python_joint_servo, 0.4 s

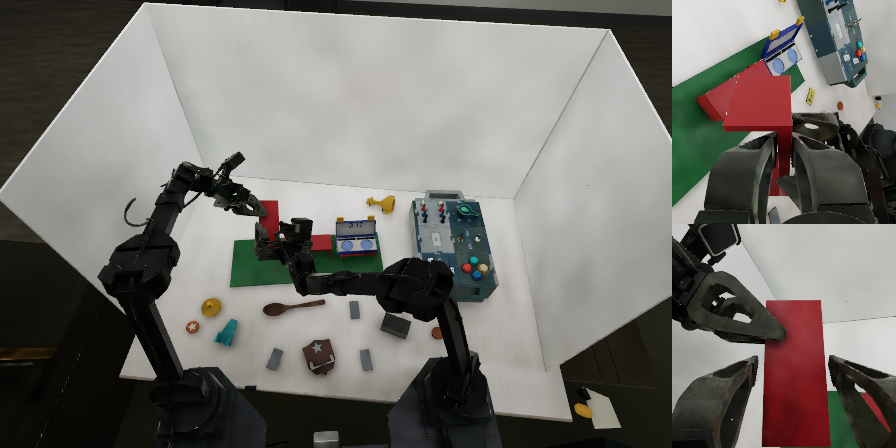R joints 54 24 20 42 -45 0, 409 131 240, 88 46 -14, 34 -80 -50, 65. L joints 2 20 -2 -47 82 41, 433 150 265, -5 -73 -69, -46 -59 66, 10. Camera -167 -8 1059, 57 -4 -82, -6 -100 1
right.servo_j([0.950, 0.419, 0.357, 0.735, -0.779, 0.000])
right.gripper.move(0.065)
left.servo_j([0.038, 0.342, -0.039, -0.827, 1.440, 0.720])
left.gripper.move(0.010)

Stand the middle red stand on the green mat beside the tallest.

right.servo_j([0.946, 0.431, 0.346, 0.734, -0.773, -0.004])
right.gripper.move(0.066)
left.gripper.move(0.000)
